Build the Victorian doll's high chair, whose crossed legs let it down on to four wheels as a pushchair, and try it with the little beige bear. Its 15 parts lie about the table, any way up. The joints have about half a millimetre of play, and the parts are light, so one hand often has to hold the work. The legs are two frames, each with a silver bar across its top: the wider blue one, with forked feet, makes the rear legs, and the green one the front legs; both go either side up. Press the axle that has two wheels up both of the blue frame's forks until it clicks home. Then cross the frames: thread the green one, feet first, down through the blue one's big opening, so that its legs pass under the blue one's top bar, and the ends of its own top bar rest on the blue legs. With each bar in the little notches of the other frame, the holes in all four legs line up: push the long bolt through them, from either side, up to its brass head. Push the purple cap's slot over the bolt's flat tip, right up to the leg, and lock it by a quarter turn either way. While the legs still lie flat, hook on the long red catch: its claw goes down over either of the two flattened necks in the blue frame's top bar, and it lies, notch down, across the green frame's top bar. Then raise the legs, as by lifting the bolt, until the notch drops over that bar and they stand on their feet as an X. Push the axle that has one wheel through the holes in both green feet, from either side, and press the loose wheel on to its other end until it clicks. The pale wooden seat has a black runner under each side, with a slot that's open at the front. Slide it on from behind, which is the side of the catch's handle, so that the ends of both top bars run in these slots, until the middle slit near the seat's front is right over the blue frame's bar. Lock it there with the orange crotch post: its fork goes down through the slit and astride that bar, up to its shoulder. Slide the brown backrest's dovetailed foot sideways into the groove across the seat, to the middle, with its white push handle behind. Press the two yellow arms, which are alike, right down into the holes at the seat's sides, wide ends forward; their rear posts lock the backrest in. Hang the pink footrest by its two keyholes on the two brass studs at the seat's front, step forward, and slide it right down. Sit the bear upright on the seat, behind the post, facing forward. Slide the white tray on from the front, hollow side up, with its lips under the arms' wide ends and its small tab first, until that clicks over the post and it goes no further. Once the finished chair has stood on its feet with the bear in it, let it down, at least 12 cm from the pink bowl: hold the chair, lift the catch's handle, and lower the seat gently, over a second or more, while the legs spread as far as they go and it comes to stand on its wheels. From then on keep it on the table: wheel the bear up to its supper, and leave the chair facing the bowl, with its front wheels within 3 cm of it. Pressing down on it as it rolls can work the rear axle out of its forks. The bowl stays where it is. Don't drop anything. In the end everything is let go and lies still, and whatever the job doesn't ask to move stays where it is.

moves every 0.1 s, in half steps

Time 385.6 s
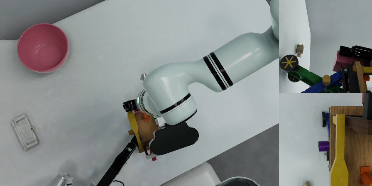C576 R498705294484597519406491468046e555605302 L498701271559499581500400499034e459653188

R497502496 L492506503
R496504495500502504490 L492506503
R495504497502502505490 L492504503
R493504496 L495502502
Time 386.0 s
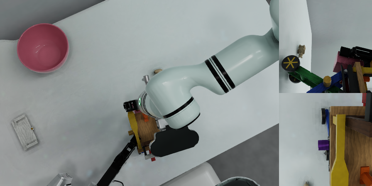C576 R498706294483596521405489470046e556607302 L498702271558500581500400499034e459653188

R493502496501502503490 L495500502
R494502495e505518498
R494504495502502505490e506522496
R492506494502502505490
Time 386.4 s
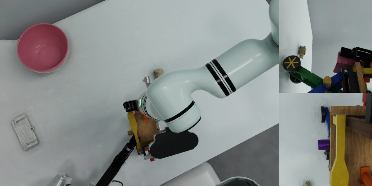C576 R498706294482596523405489472046e556609301 L497702271558500581501400499034e459653188

R492506494500502504490
R490508493500502504490
R490508493499502506490
R490508493499502506490
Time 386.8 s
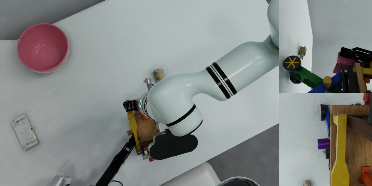C576 R498706295481595525404488474046e556610301 L497702271558500582500400500034e459653188

R490508488499502506490
R491508487
R492510480
R494508477e503520495
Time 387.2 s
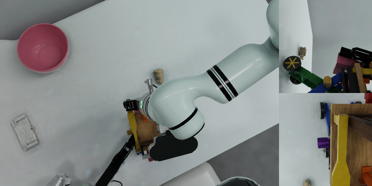C576 R498706295480594527404487475046e556611301 L497702271558500582500400500034e459653188

R497508471e503522495
R497510467494500504490
R496510469492500503490
R494510468492498503490
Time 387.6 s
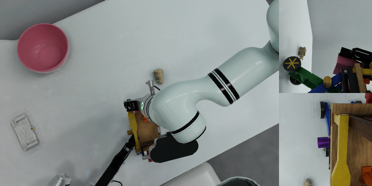C576 R499706295480594528404487476046e557612301 L497702271558500582500400500034e459653188

R493510470492498503490
R493510470492498503490
R493510470492498503490
R493510470492498503490
R493510470492498503490
R493510470492498503490
R493510470492498503490
R493510470492498503490
R493510470492498503490
R493510470492496503490
R493510470492496503490
R495508475492498503490
R497506480492498503490
R497502485492498503490
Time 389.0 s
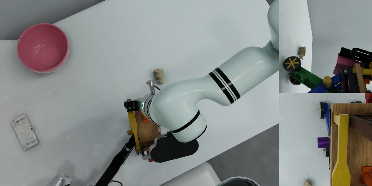C576 R499706295480594528404487476046e557612301 L497702271558500582500400499034e459653188

R498500490493498501490
R498498495
R497498496
R497500496
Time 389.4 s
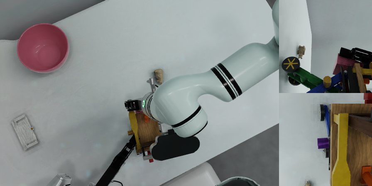C576 R499706295480595525404486476046e558611301 L497702271558499581500400499034e459653188

R497500496 L499504502
R497500496 L499504502
R496500495
R496500495
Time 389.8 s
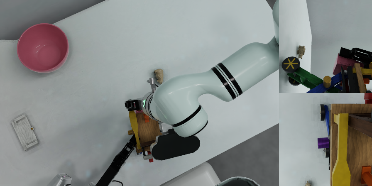C576 R499706295480595525404486476046e558611301 L497702271558499581500400499034e459653188

R496500495
R496500495
R496500495
R496500495
R496500495
R496500495
R496500495
R496500495
R497500492
R498498490
R500498487
R501498485 L496504503
R498500486 L495504502
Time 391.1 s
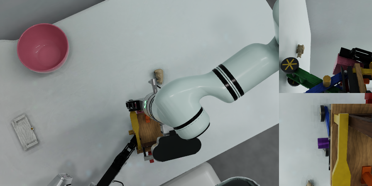C576 R500705295480595526404486477046e559611302 L498702271559499581500400499034e459653188

R497502487 L494506504
R496502487 L494506504
R496502487 L494506504
R496502487 L492506503
R496502487 L492506503
R496500487 L494506504
R496500487 L494506504
R496502487 L494506504
R495502488 L492506503
R495502488 L492506503
R495500488 L494506504
R495500488 L494506504
R497498492 L494506504
R501498498 L494506504
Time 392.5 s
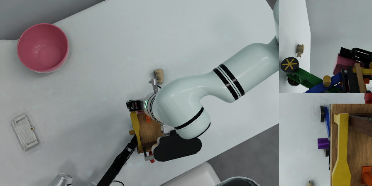C576 R500705295480595525404486476046e559611302 L498701271559499581500400499034e459653188

R499498497 L492506503
R498498495 L492506503
R498500495 L492506503
R498500495 L490508502
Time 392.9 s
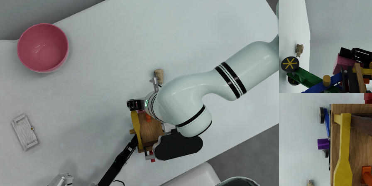C576 R501705295480595525404486476046e560611302 L498701271559498581499400498034e459653188

R496500494 L490508502
R496500494 L490508502
R498500495 L490508502
R498500495 L490508502
